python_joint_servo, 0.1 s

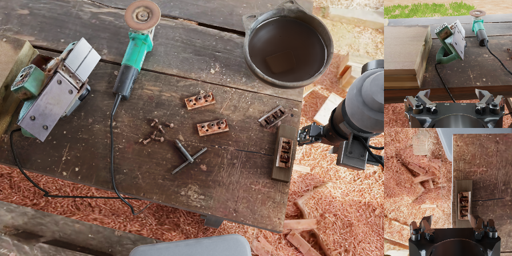R joints -82 -18 55 121 6 31 -78, 347 -324 132, 8 -3 -100, 35 94 1, 70. L joints 137 -50 -110 -123 -55 31 47, 299 451 154, 75 -29 -59, -37 -93 -2, 88. Camera 130 -6 885, 37 -4 -93, -12 -99 0
right.servo_j([-1.437, -0.318, 0.964, 2.115, 0.097, 0.550, -1.368])
right.gripper.move(0.070)
left.servo_j([2.393, -0.878, -1.917, -2.145, -0.952, 0.537, 0.820])
left.gripper.move(0.088)

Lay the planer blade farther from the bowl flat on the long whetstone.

finish()
